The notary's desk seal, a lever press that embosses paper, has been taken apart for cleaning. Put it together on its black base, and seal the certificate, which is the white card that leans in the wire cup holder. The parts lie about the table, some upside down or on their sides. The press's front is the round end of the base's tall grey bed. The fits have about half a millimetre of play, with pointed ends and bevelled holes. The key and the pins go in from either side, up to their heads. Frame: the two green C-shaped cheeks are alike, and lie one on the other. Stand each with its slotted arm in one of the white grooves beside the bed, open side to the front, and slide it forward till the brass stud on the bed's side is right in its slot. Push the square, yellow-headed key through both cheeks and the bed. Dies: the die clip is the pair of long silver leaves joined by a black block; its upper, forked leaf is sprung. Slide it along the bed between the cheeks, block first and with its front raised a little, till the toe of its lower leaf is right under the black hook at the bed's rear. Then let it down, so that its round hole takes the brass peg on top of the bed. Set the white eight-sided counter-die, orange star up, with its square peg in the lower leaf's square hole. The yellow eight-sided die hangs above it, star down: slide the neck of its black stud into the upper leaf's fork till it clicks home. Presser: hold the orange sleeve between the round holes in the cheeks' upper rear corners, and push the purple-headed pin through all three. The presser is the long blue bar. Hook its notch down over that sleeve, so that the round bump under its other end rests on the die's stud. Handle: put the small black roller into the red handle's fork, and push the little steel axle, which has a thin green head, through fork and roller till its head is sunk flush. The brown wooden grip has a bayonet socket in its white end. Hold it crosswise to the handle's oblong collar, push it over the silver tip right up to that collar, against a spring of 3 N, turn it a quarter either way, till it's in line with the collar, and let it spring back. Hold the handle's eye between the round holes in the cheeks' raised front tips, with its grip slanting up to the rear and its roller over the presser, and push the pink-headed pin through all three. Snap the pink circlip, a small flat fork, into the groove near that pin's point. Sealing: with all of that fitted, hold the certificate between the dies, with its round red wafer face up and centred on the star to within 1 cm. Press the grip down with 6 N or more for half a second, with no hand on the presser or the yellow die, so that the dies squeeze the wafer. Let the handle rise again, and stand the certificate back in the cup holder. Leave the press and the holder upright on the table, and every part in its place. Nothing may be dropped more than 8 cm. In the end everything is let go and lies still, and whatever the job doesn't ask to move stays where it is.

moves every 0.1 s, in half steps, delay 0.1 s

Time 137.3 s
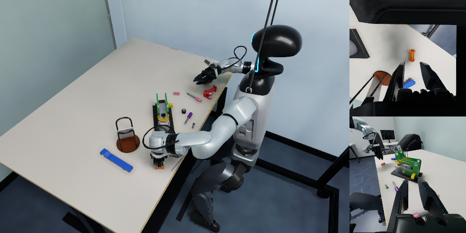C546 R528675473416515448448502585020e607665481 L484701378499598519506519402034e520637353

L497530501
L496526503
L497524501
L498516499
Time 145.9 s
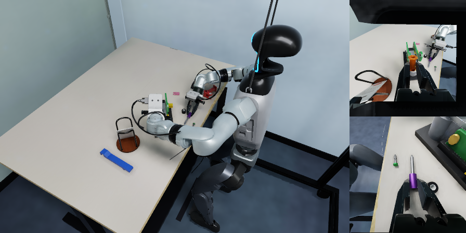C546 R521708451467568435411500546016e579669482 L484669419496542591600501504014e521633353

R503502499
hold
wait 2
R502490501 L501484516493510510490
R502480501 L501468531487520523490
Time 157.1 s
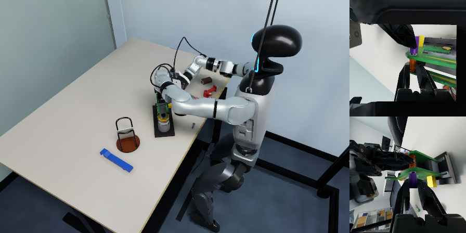C546 R496684462433533434496588547016e563660481 L483687459495590543512543411014e506639399

R493500501
hold
hold
hold
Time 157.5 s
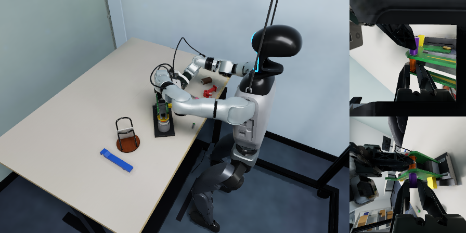C546 R496684462433532433496588547016e562660480 L483687459495590543512543411014e506639399

hold
hold
hold
hold
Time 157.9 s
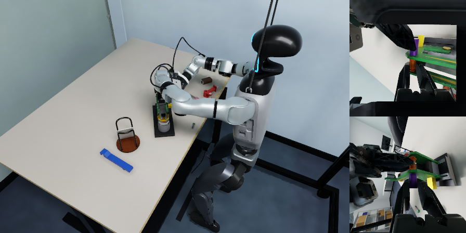C546 R495684461433533433495588548016e561659480 L483687459496590543512543411014e506639399

hold
R500500500500500500515 L500498500500500500516
R500500500500500500515 L500498500500500500516
R500500500500500500513 L500500500500500500513
R505504498
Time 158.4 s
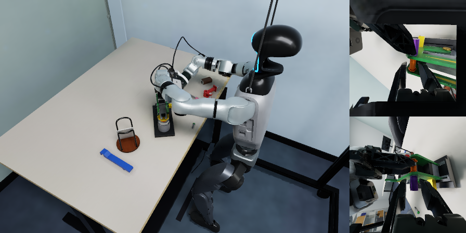C546 R495683462432532434494587548028e561659480 L484686460496590543511544411026e506639399

R505504498
R503504499
hold
R509498509 L498490495
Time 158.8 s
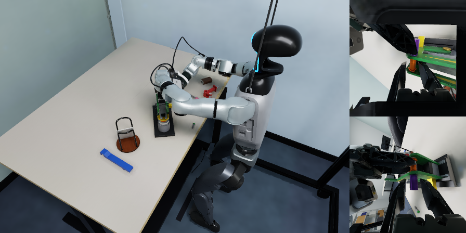C546 R495683462433533433495587548030e562659480 L484686460496590543511544411028e506639399

R516492517 L498480490
R529484527502500501500 L501462483501500498517
R535476534502500505500 L503452479502500496517
R533470529511496519500 L505442471508496484510
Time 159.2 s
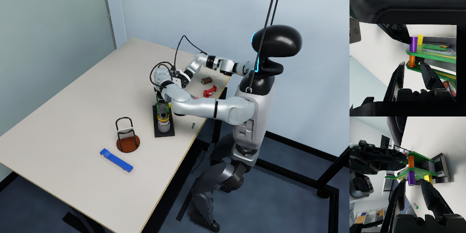C546 R498683465433534434496587549030e564659482 L483682457496590543511543411039e506637397

R528468520519492529500 L509438467516490472500
R524468516527490537500 L511436463520488463500
R523468517530490539500 L513436464523488460500
R520468518531492541500 L514442467523488460500
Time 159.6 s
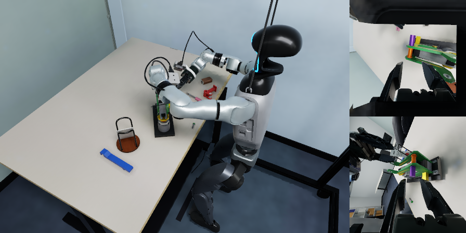C546 R504679469431531435481579558030e572659486 L484672451506586550524548415044e505634389

R520466518531492541500 L511444468523486460500
R520466518531492541500 L507456470523484460500
R519466520531492541500 L506466474523482462500
R521466521532492540500 L502476477524480463500
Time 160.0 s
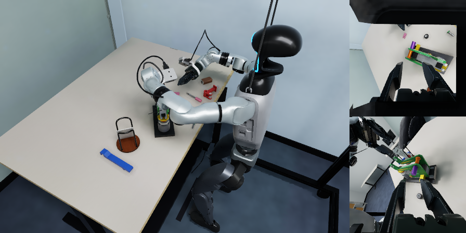C546 R509675471428527436462562568030e580659488 L485664445519576562543551425044e505634382

R521466521532492540500 L500480478523478465500
R523466522532492540500 L498484477525476466500
R521468521533492542500 L493484477524474467500
R523468522533492542500 L490488475524472469500
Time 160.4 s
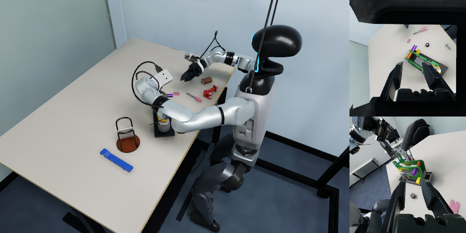C546 R513672473427522436448543574030e586659488 L484662441523565573561549437044e506636376

R523468522534492540500 L486490473523472471500
R525466523534492540500 L482494469522470473500
R525466523534494540500 L480496468522468473500
R516476517522496528500 L478496467521466475500
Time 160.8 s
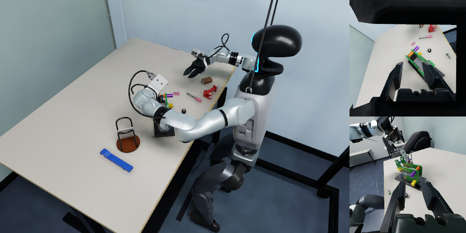C546 R517667476426516435436514576030e591659488 L482662435518550585580542458044e509638368

R507484512513498515500 L476498466521466475500
R502492510506502505500 L473498463520466476500
R502496510 L471500458520464476500
R501498507 L468502451518462480500
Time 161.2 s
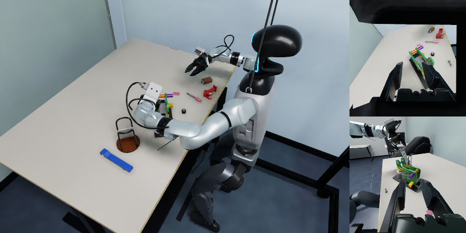C546 R519665477426514434434503575030e593659488 L478663428506539592592532480044e513639362

R501498507 L466506446518460482500
R501498507 L463508443517460484500
R502500505 L462508440515460483500
L461508437514458485500
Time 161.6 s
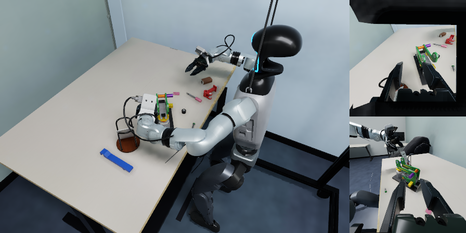C546 R519665478426514435434502575030e593659488 L472666419489531594597522505044e517639356

L461512433513458486500
L464520427511456485500
L465524424510456487500
L468528418508456488500
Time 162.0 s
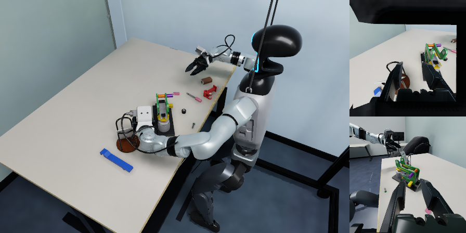C546 R519665478425514435435502576030e593659488 L467669408468526591595511530044e520638353

L472530420506458492500
L478522439503468495500
L481528438500468496500
L482538431501466494500
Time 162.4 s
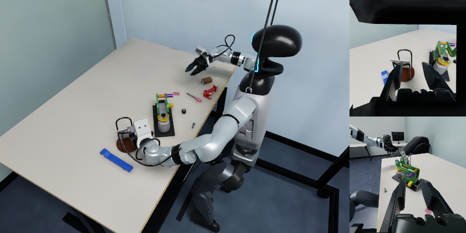C546 R519665478425514435435502576030e593659488 L463674397451525584587504549044e523638351

L486538436499470493500
L487542439497470496500
L493556439497468496500
L495566436497468496500
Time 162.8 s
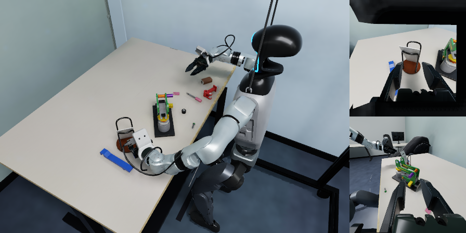C546 R519665478425514435435502576030e593659488 L461681388439526574577501564044e524640350

L498566439497468496500
L498566439495470497500e518542491
L502564444493472497500e520542492
L497538459494482499500
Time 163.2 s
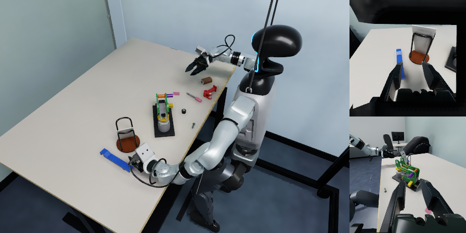C546 R519665478425514435435502576030e593659488 L461693380427529562564498577044e525646349

L495524469495486502500
L500532467495488497500
L505536467493488497500
L507530468493488497500
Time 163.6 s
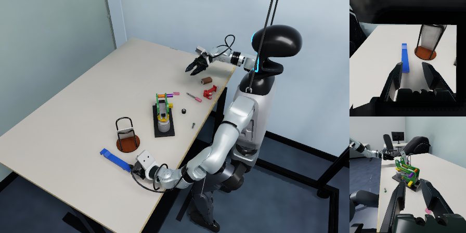C546 R519665478425514435435502576030e593659488 L460698376422529556557498582044e527651349

L507528470493490497500
L509522477495494497500
L504520482495496497500
L501520485495498497500
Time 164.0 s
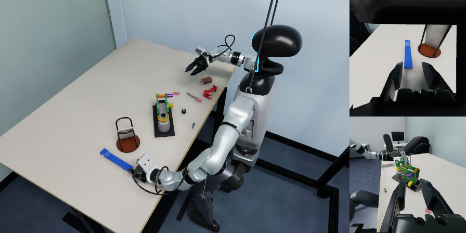C546 R519665478425514435435502576030e593659488 L460701374420529552554498584044e527654350

L499522488495498497500
L499524488493496497500
L502522487493498497500
L504518486493500497500e510510498
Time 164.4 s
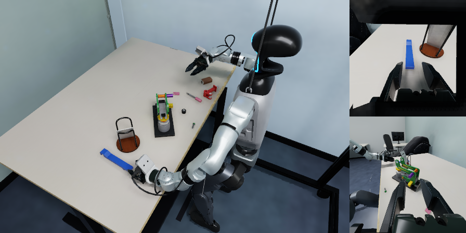C546 R519665478425514435435502576030e593659488 L459703374418528550552498585044e527656351

L507514486493500497500e512506494
L506506487495500497500
L504504491
L507506490
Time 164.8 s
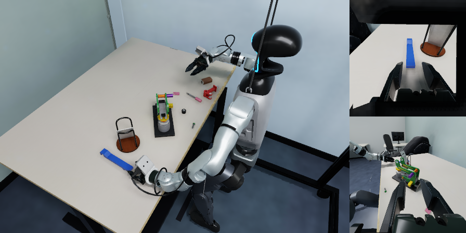C546 R519665478425514435435502576030e593659488 L458704373418529550552499586044e528658351

L507508490
L505506494
L502502496
hold
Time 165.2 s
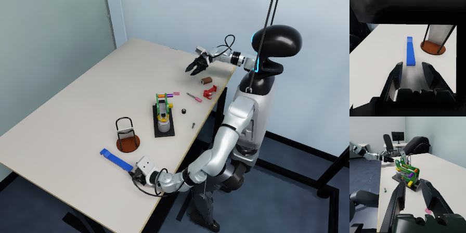C546 R519665478425514435435502576030e593659488 L459705373419531550552499585044e528657350

hold
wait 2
L488506506
L482514509
L479518512497498501500
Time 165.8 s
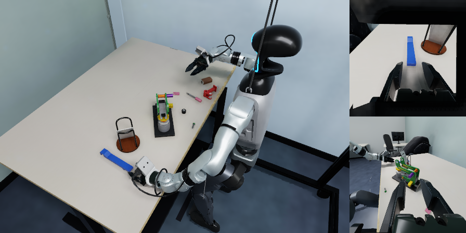C546 R519665478425514435435502576030e593659488 L458705373419531549551499586044e528658351

L485520508
L489516508
L489516508
L491514509
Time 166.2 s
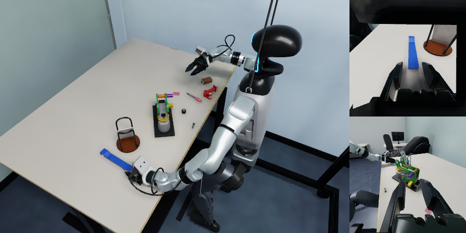C546 R519665478425514435435502576030e593659488 L455707374418531548550501586044e526661355

L490514511
L491514509
L494510508
L497508505
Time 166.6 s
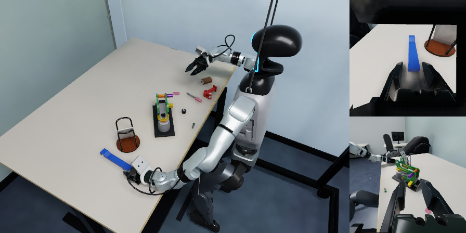C546 R519665478425514435435502576030e593659488 L453709375418531548550501586044e525664357

L499504506
L501504507501502498460
L503502508501502498460
L503502508501502498469
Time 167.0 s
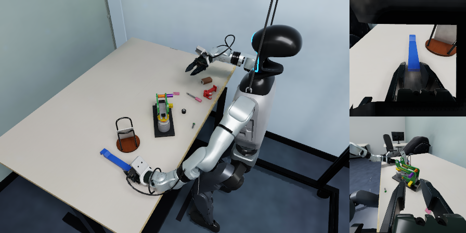C546 R519665478425514435435502576030e593659488 L453709375418532547550501586028e524664358

L501502507501502498475
L501502503500500500475
L500502500500500500475
hold
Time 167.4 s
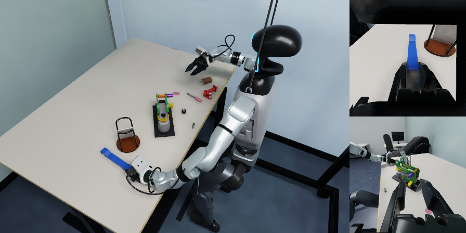C546 R519665478425514435435502576030e593659488 L453709376418532548551501586026e524664358

hold
hold
hold
L500490500
L500478500
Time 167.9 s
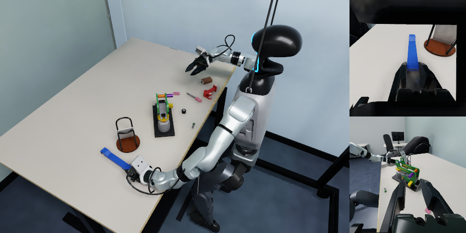C546 R519665478425514435435502576030e593659488 L453709376418532548551501586026e524664358

L500460504
L495444506
L485418513502502501490
L477400520503504499490
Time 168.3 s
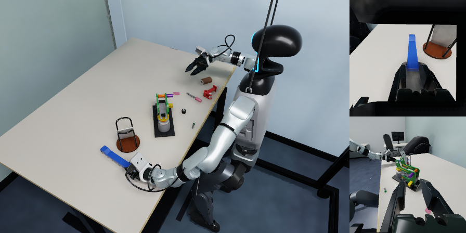C546 R519665478425514435435502576030e593659488 L453704376419534549552502585026e524657354

L472382526503506499490
L472374535505508498490
L476374546504510495490
L482374556505514494490
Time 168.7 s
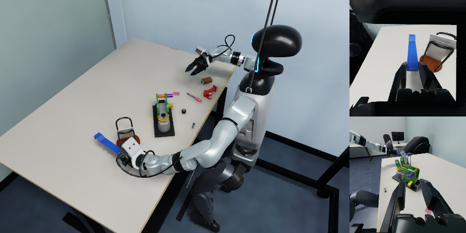C546 R519665478425514435435502576030e593659488 L449685380422536551555502583026e523643351

L496386569504520491490
L508394577502524490490
L521416577498526490490
L528436571494526493490
